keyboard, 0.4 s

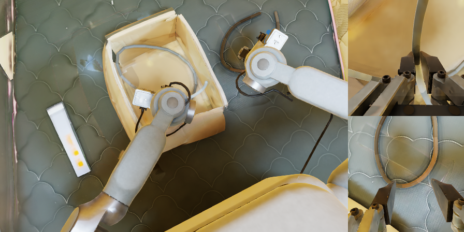R 235 1188 396, 7 93 37, 85 14 -50, 47. L -33 1232 278, -8 96 27, 23 -25 94, 10. Camera 1332, 0 98 18, 100 0 0

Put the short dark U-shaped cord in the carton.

R> d29 f41 w8 i1 e4 l6 x5 L> a9 f31 s4 k3 j4 x10
